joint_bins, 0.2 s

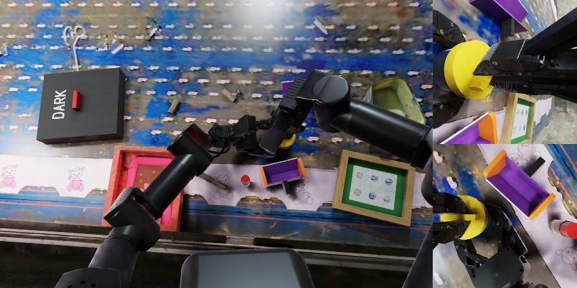R joints -84 -34 103 -84 9 -6 70, 471 -123 76, 0 0 -100, 52 85 0, 10. L joints -35 11 -50 -55 10 -1 -46, 471 -125 12, 11 -88 -46, -99 -13 0, 72. Camera 153 -3 1015, 28 9 -95, 4 -100 -8

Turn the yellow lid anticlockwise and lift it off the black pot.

125 126 126 124 126 129 132 0 128 128 128 128 128 128 128 77
